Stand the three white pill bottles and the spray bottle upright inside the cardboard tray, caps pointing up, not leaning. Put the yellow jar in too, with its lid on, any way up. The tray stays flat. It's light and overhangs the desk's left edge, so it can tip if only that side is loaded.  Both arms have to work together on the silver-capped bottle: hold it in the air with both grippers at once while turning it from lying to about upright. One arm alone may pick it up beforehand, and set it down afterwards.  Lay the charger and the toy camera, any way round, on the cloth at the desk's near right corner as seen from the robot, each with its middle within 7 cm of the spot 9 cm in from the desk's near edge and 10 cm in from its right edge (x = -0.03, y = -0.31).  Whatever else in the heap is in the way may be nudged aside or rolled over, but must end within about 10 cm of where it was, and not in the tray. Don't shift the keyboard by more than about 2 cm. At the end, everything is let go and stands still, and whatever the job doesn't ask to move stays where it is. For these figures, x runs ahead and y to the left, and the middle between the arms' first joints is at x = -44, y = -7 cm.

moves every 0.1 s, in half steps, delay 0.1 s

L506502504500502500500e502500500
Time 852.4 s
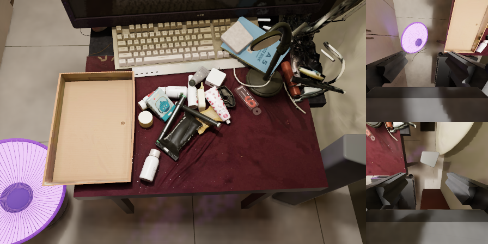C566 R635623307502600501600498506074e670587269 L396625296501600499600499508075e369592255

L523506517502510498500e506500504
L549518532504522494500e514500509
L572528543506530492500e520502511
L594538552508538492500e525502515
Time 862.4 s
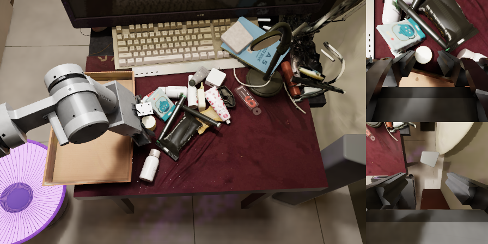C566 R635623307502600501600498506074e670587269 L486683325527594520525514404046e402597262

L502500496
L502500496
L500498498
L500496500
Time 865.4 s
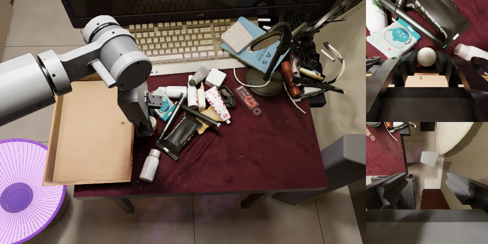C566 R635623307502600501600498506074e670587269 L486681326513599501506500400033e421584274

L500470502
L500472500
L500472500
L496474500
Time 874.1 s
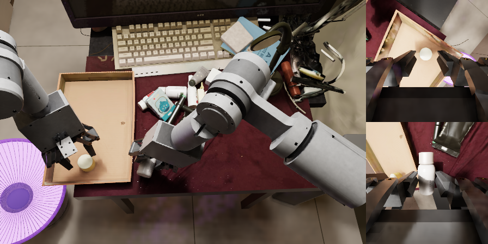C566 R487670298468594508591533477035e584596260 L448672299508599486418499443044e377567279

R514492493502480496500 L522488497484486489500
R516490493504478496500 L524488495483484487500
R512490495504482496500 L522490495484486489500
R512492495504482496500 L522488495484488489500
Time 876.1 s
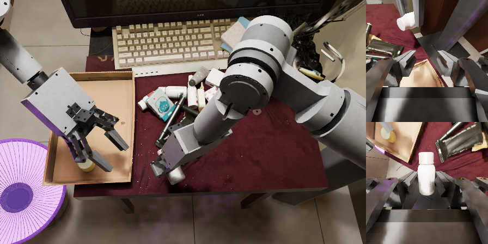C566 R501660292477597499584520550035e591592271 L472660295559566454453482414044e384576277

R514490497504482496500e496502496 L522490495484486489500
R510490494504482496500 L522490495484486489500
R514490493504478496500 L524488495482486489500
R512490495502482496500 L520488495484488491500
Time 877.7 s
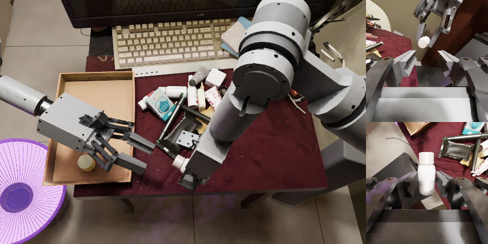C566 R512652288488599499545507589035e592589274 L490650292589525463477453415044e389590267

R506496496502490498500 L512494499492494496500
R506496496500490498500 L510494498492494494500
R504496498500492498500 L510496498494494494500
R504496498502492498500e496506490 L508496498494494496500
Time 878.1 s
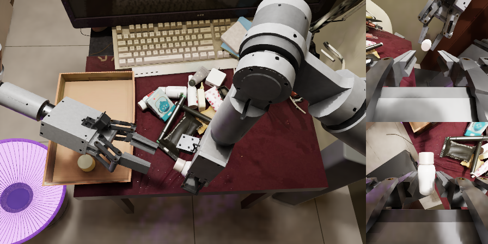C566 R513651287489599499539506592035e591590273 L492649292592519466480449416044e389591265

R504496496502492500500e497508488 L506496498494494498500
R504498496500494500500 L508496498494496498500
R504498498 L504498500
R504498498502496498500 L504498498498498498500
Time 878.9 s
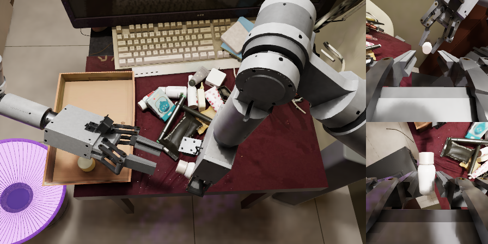C566 R514650287490599499532504595035e591590272 L494647292594513470482444419044e389594262

R502498498500496498500e493508486 L506496500498498498500
R502498496 L504498500496496498500
R502498498502496500500 L504498498
L504500498498498498500
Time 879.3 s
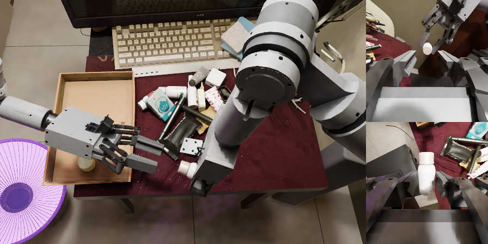C566 R514649286490600500529503596035e590591271 L496647292595511471483443420044e389595261

R502496500 L502496500
R502492500 L500492500
R500494500 L500494500
hold
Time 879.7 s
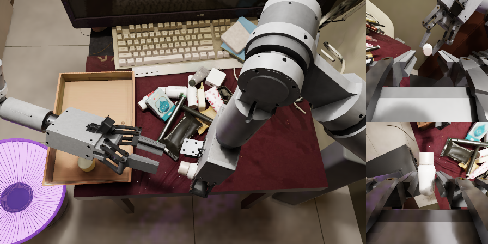C566 R515649286491600500529503596035e590591272 L496645292595510472482443420044e388595261

hold
hold
L510502494
L522502491
L525502489
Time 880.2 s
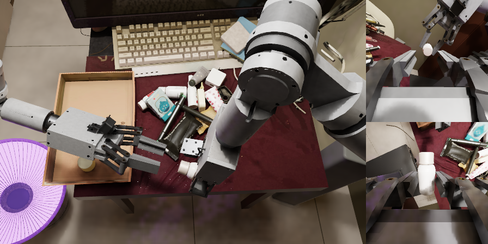C566 R515649286491600500529503596035e590591272 L497645291595510472483443420044e388595260

L525502489
L520502491
L520502491
L524504491
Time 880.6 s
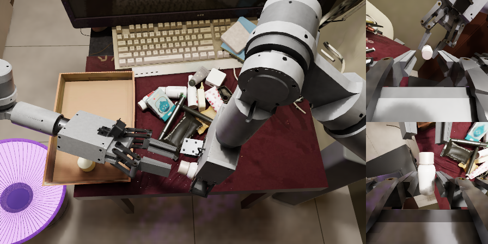C566 R515649286491600500529503596035e590591271 L503645290596510472483443420044e390597259

Re494506490 L526504491
Re495506488 L528502491
L522502493
L516502495
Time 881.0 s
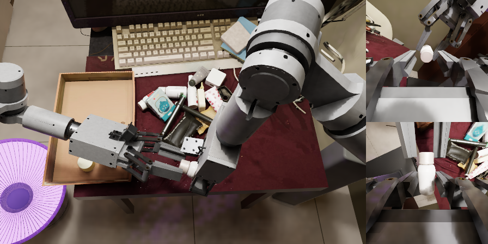C566 R515648287491600500529503596035e590591271 L508646288596510472483443420044e392598259

L508502498500500500495
L502500498500500500495
L500500498500500500491
L500500500500500500491
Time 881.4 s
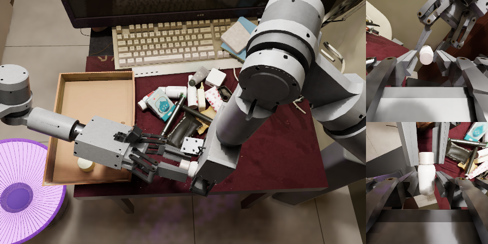C566 R515648287491600500529503596035e590591270 L510646287596510472483443420039e393598259

L500500500500500500491
L500500500500500500491
L500500500500500500491
L500500500500500500491
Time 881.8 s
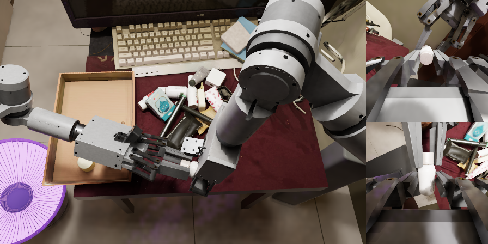C566 R515648287491600500529503596035e590591270 L510646288596510473483443420025e393598259

L500500500500500500491
L500500500500500500495
L500500500500500500495
R500500502502500506500 L498498500502500506495
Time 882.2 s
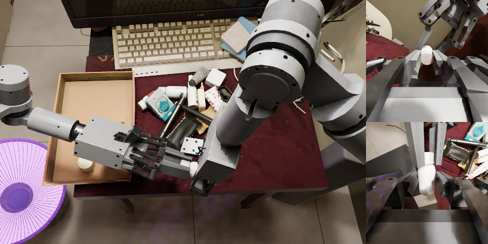C566 R515648287491600500529503596035e591592270 L510646288596510473483443420023e391597259

R498500502505500512500 L498496502505502512506
R496498504509502520500 L496494506511502521500
R496498506511504529500 L494492506513504529500
R496498506513504531500 L494490506515504531500
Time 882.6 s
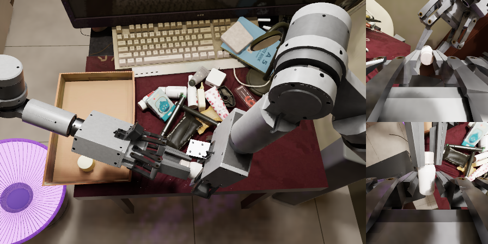C566 R514648286479598505529502596035e597597268 L509645288593522472488444418023e385594261

R496498506513504531500 L496490508515504531500
R496498506513504531500 L496490508515506531500
R496498506513504531500 L496490508515506529500
R498500506513504529500 L496488508515504529500
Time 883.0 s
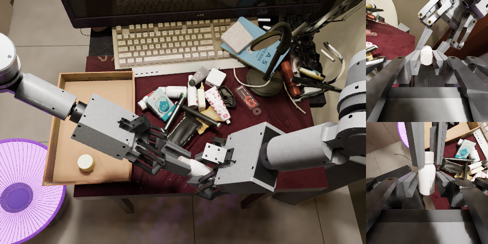C566 R513648288457589515532500595035e613607260 L509643289584546472498450413023e378582269

R496500504513504529500 L498486510515504529500
R496498504513504529500 L498488508517506529500
R498498506513504529500 L498488508517506529500
R498500504513504531500 L498488508515506531500
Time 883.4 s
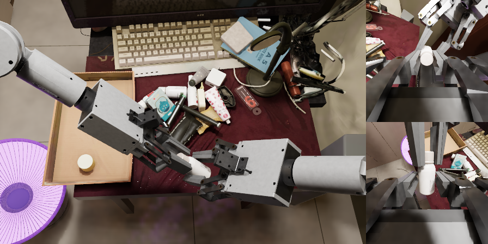C566 R511647289439576524535498594035e629613248 L508641289571566475505459409024e380568279

R498500504513504531500 L500488510515506531500
R496498504513504529500 L502488506517506529500
R496498504513504529500 L502486506517506529500
R498500504511506529500 L502488508515506529500
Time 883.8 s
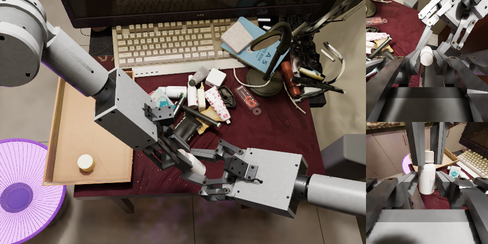C566 R509645290423554534539498592035e644616235 L508639290551584481511471405024e391553289

R496498504511504529500 L504488506515506529500
R498500500507502516500 L502492504509504516500
R500500504507504516500 L500494504507506516500
R496496504509504524500 L500494502509504522500
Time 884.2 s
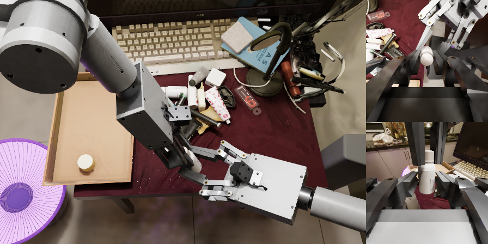C566 R508644291417540539542498591035e651616229 L508638291537592485512480403024e401545293

R498496502507502516500 L502494500507504516500
R500500504507502514500 L502494502509504516500
R496498504509502520500 L502494502509504520500
R496498502507502518500 L500494502507504518500
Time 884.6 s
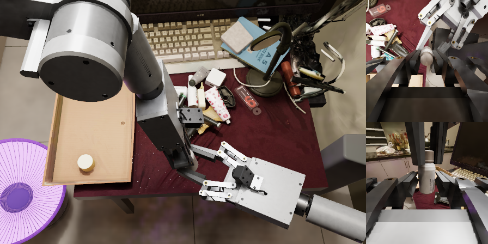C566 R507643292413522543544499590035e655615230 L508637291521597491512488401024e414539294

R496496504507502516500 L502496500507504516500
R498498504507502516500 L500496502507502516500
R496496502507502514500 L500498500507502516500
R496498502505502512500 L502496500507502514500
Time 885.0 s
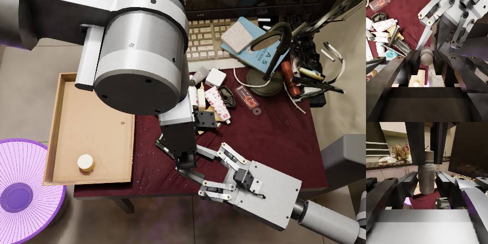C566 R506643293412509546546499589035e655614234 L508636292509599496511495401024e426534293

R498498502505502514500 L500496500505502514500
R498498502505502514500 L500498498505502514500
R498500500504500508500 L500498498504502508500
R498498500 L500494500
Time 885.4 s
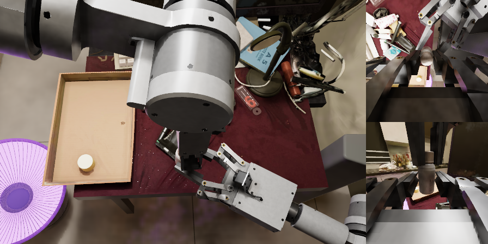C566 R506642293412499547547500588035e652615235 L508636292500600500510500401024e433532292

R500492500e501502488 L500490500
R500494502e501502488 L500492500
R502502500
hold
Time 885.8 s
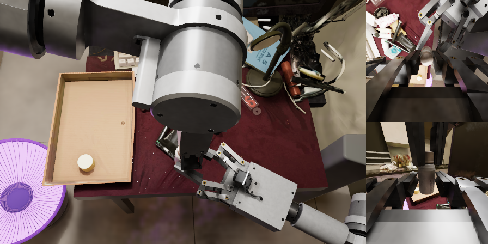C566 R506641293412499547547500588035e652615234 L507635292500600500510500400024e434531292

hold
R500502500500500500514
R500502500500500500512
R502502500500502500509
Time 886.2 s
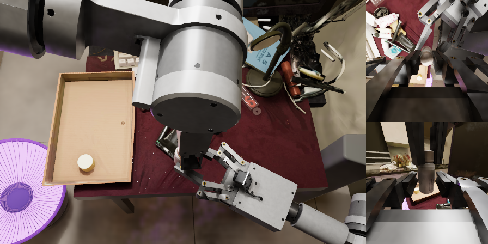C566 R506641293412499547547500588042e652615234 L507635292500600500510500400024e434531292

hold
hold
hold
R506500496
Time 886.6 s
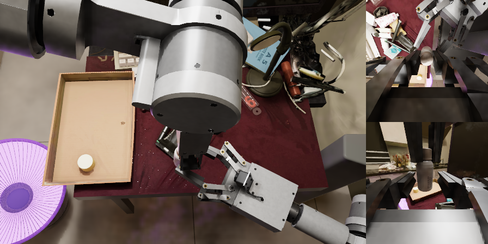C566 R506642294412500547547500588046e653615233 L507635292499600500510500400024e434531292

R514500493
R518500491
R516500493
R514500493
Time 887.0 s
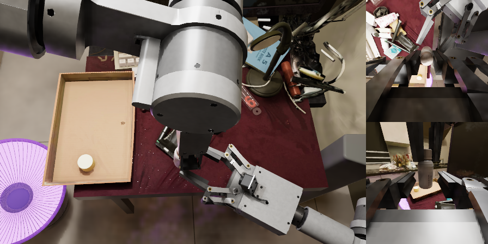C566 R509642292412500547547500588046e655615232 L507635292499600500510500400024e434531292

R512500493
R512500495
R512500495
R510502494
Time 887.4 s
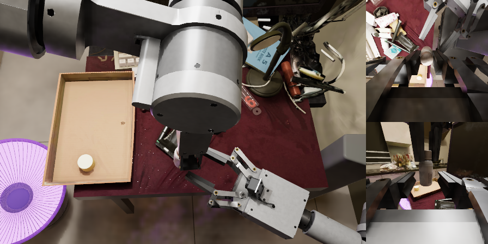C566 R512642291412500547547500588046e657614231 L507635292499600500510500400024e434531292

R508502496
R508500496
R506500498
R506488498
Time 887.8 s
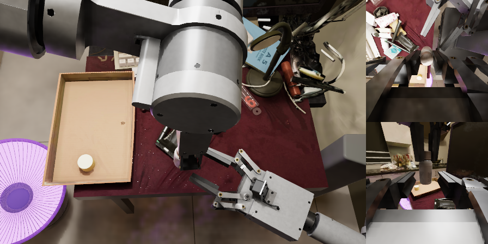C566 R513642290412500547547500588046e659614230 L507635292499600500510500400024e434531292

R506476496
R506480498
R502494500
R500500500
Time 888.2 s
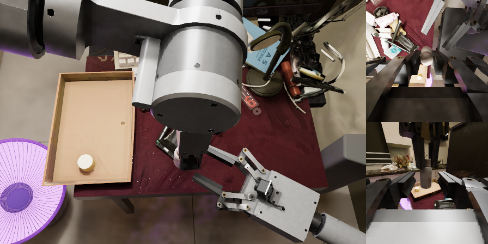C566 R514638289412499547547500588046e661613229 L507635292499600500510500400024e433532292

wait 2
L494506500e494512502
L478524501498504498500e472542505
L456544504494506498500e442580503
L431562511494506498500e418610496
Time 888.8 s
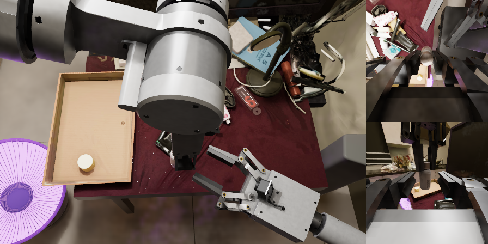C566 R514638289412499547547500588046e661613229 L504638293500600499507499400024e429537292

L411576516498502496500e397626483
L389582519e385628467
L375580518500496502500e388620453
L371572518502492504500e398600445
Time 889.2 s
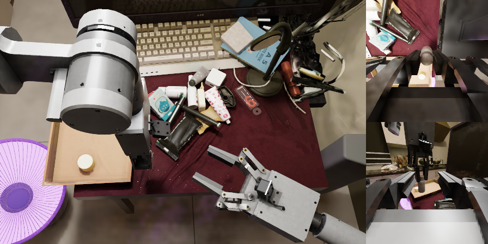C566 R514638289412499547547500588046e661613229 L484653296502600498505498400024e409561288

L389558509502492506500e420574450
L428536505502496506500e452542466
L472514501e481516485
L494502500
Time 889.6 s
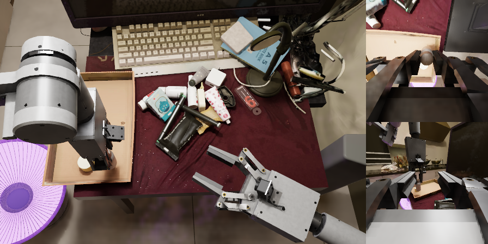C566 R514638289412500547547500588046e661613229 L465663298499600499509499400024e394575279

hold
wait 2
R498498500498500498500e500500500
R488498501496500496500e494504494
R480498507496502494500e483508483
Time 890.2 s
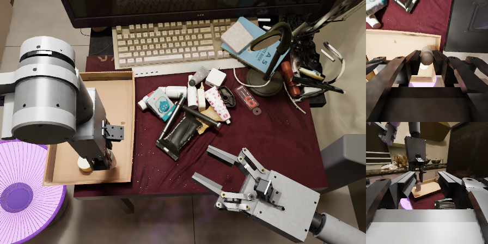C566 R514638289412501548548500588046e660613228 L465663299499600499509499400024e394575279

R473496513494504490500e473514473
R477498521491506488500e468514464
R487502529491510486500e466514462
R500504542493514482500e462514460
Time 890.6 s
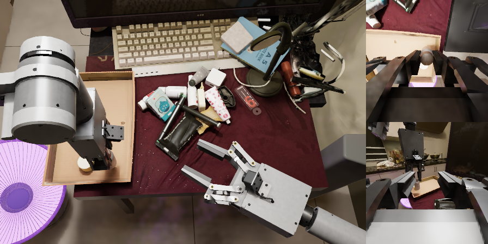C566 R509638294415513551552501586046e654616222 L465663299499600499509499400024e394575279

R514508547491516482500e462512460
R526512545485518485500e468508464
R532512544489516485500e471506469
R531512533492514490500e479504477
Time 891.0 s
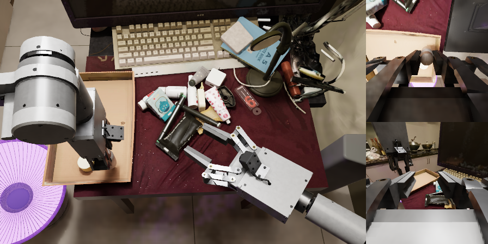C566 R514640304424527559562500579046e648618215 L465663299499600499509499400024e394575279

R521510519494508494500e489502485
R510502508e494500494
hold
hold
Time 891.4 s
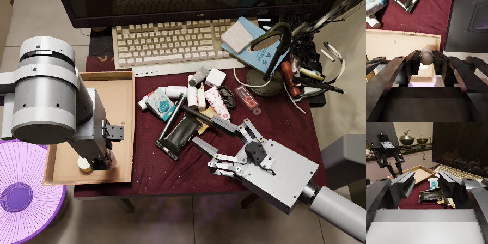C566 R517641306427531561564500576046e645619213 L465663299499600499509499400024e394575279

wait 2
R500508510498502500500e492502502
R504530542492508496500e477504521
R508554580484514489500e458506548
R513566613479518485500e439504569
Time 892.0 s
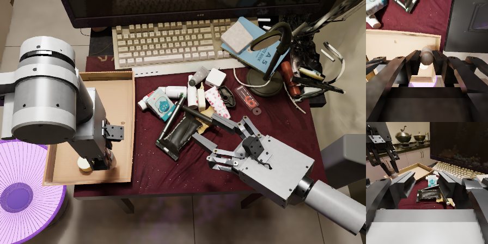C566 R518648315432538563569502573046e639619218 L465663299499600499509499400024e394575279

R518576633471524485500e422498587
R524576637465530486500e411488600
R524568627459534486500e403474608
R519558607455534486500e395460611
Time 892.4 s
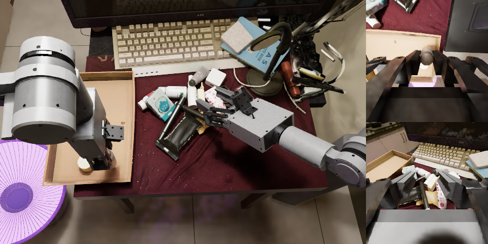C566 R523664339449558563582510557046e625617234 L465663299499600499509499400023e394575279

R510542579453534486500e393446607
R504524546453534488500e395434599
R491506512452530490500e400428586
R485488487456526490500e411424574
